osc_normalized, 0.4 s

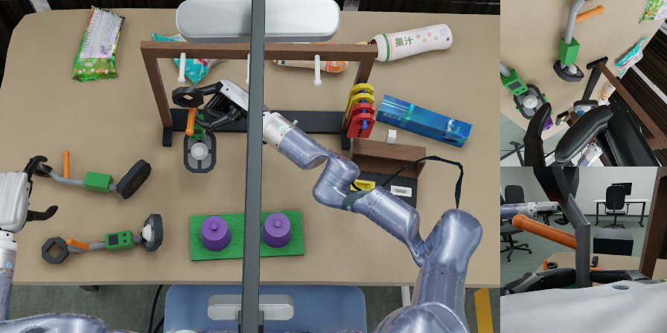R 464 115 215, -24 97 -10, 97 24 -3, 12, tips -9 97 122, -23 102 146, -27 73 96, -43 81 86, -57 79 69. L 331 388 176, 50 -64 -59, 83 15 54, 84, tips 27 68 141, 42 140 148, 37 72 86, 53 78 76, 67 77 62. Camera -72 0 1278, 38 0 -93, 1 -100 0

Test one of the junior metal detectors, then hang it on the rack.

[0.043, 0.053, 0.002, 0.003, -0.027, -0.001, 1.00, 0.000, 0.000, 0.000, 0.000, 0.000, 0.000, 0.000, 0.000, 0.000, 0.000, 0.000, 0.000, 0.000, 0.000, 0.000, 0.000, 0.000, 0.000, 0.000, 0.000, 0.000, -0.76, 0.000, 0.000, 0.000, 0.000, 0.000, 0.000, 0.000, 0.000, 0.000, 0.000, 0.000, 0.000, 0.000, 0.000, 0.000]
